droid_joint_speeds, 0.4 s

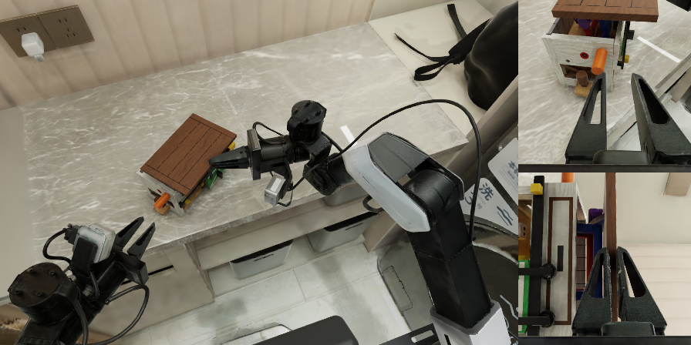R joints 19 133 -73 -61 65 -93, 434 -24 140, 9 100 0, 0 0 100, 8. L joints -25 100 -22 -67 -16 8, 352 128 133, 73 -64 -25, -66 -75 -2, 23. Camera 81 10 675, 49 -16 -85, -31 -95 0

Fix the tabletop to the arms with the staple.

[0.03, 0.17, -0.20, 0.00, -0.02, 0.01, 1.00, 0.01, 0.00, 0.00, 0.00, -0.01, 0.00, 0.78]
